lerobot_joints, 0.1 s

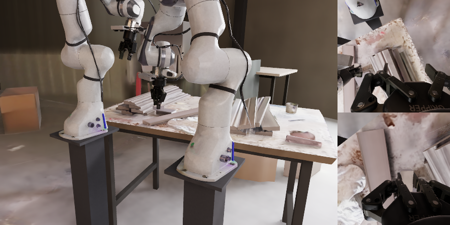R joints 64 25 -11 -119 17 141 64, 340 167 65, -11 4 -99, 43 90 -1, 29. L joints 9 -19 1 -133 9 100 25, 363 409 304, -28 9 -95, 31 95 0, 88. Camera -807 -624 425, 82 51 -27, 53 -85 1
{"right_j1.pos": 63.6, "right_j2.pos": 25.3, "right_j3.pos": -11.3, "right_j4.pos": -118.6, "right_j5.pos": 17.2, "right_j6.pos": 140.8, "right_j7.pos": 64.4, "right_grip.pos": 33, "left_j1.pos": 8.7, "left_j2.pos": -18.7, "left_j3.pos": 1.4, "left_j4.pos": -133.4, "left_j5.pos": 8.8, "left_j6.pos": 99.7, "left_j7.pos": 24.6, "left_grip.pos": 100}

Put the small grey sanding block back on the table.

{"right_j1.pos": 66.3, "right_j2.pos": 24.8, "right_j3.pos": -10.9, "right_j4.pos": -119.3, "right_j5.pos": 16.9, "right_j6.pos": 142.1, "right_j7.pos": 69.0, "right_grip.pos": 0, "left_j1.pos": 8.7, "left_j2.pos": -18.7, "left_j3.pos": 1.4, "left_j4.pos": -133.4, "left_j5.pos": 8.8, "left_j6.pos": 99.7, "left_j7.pos": 24.6, "left_grip.pos": 100}
